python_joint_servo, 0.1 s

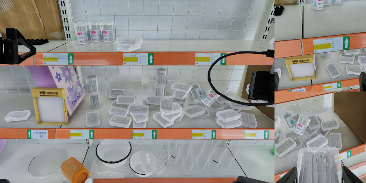R joints -18 31 62 -59 2 1, 174 -368 240, 83 -30 -47, -34 -94 -1, 52. L joints -40 42 88 -67 -28 -11, 174 263 350, 93 -16 -33, -17 -99 0, 98. Camera -215 -20 438, 89 -2 -46, -2 -100 0
right.servo_j([-0.317, 0.546, 1.088, -1.036, 0.027, 0.018])
right.gripper.move(0.052)
left.servo_j([-0.696, 0.741, 1.528, -1.175, -0.493, -0.186])
left.gripper.move(0.098)

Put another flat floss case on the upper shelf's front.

right.servo_j([-0.095, 0.745, 1.442, -1.227, 0.080, 0.040])
right.gripper.move(0.042)
